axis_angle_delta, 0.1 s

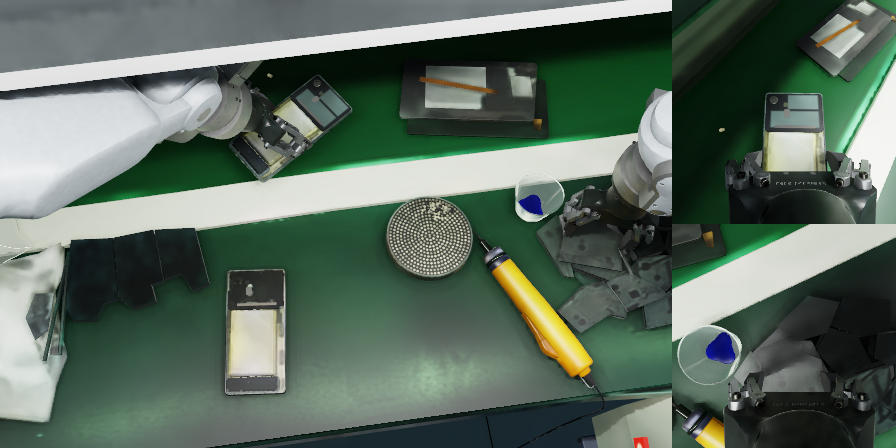R 401 -364 22, 0 0 -100, -41 -91 0, 66. L 611 15 41, 26 -41 -87, -83 -55 2, 77. Camera 92 23 1002, 36 -5 -93, -13 -99 0

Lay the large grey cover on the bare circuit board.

right position: 0.0 0.0 0.0; rotation: -0.55 -0.77 -0.33 0.1; gripper: 5.4
left position: -2.7 -0.3 0.7; rotation: 0.18 -0.03 0.98 6.2; gripper: 6.2
